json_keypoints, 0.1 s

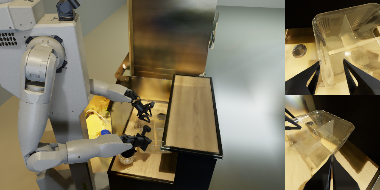R 472 -93 132, 69 47 -54, 57 -82 1, 2. L 504 126 129, 58 -24 -78, -39 -92 0, 61. Camera 306 -1034 1135, 10 82 -56, 99 -12 0
{"right": {"points": [388.5, -149.3, 197.4, 465.6, -83.7, 132.1, 477.9, -101.5, 132.3]}, "left": {"points": [434.0, 154.8, 222.5, 488.2, 88.4, 129.3, 519.4, 162.7, 129.4]}}

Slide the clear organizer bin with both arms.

{"right": {"points": [384.6, -156.5, 198.7, 461.5, -90.8, 133.2, 474.3, -109.3, 133.5]}, "left": {"points": [435.7, 161.9, 222.5, 489.8, 96.3, 128.9, 521.1, 170.1, 129.5]}}
